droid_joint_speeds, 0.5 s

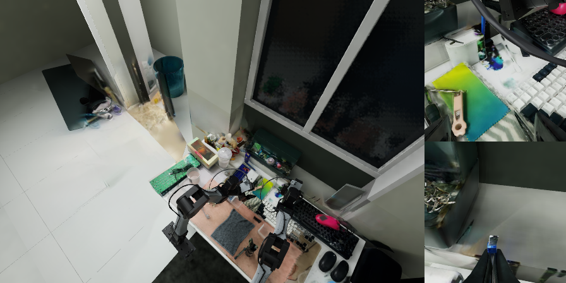R joints 16 149 119 9 0 1, 688 -40 107, 90 25 -36, 26 -96 -1, 5. L joints -5 109 52 32 28 12, 481 104 108, 75 -55 -37, -59 -81 0, 64. Camera -39 -81 1301, 41 42 -81, 71 -70 0

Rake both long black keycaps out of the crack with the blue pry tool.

[0.01, 0.04, -0.01, 0.04, 0.00, 0.01, 1.00, 0.00, 0.00, 0.00, 0.00, 0.00, 0.00, 0.36]
